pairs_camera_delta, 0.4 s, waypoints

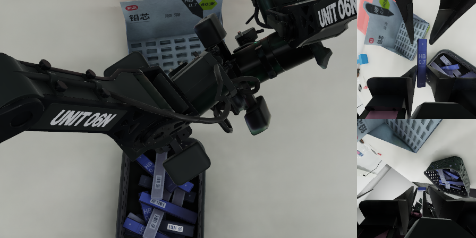R 22 -38 762, -83 39 41, 50 84 20, 33. L -30 -4 749, 0 -5 100, 54 84 5, 18. Camera 838, 1 -40 -92

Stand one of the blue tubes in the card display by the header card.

R: position x=-2 y=+3 z=+2 rotation rx=-0.9 ry=+0.2 rz=-0.2 grip=-33 | L: position x=+0 y=-1 z=+0 rotation rx=+0.0 ry=+0.0 rz=-0.1 grip=+15
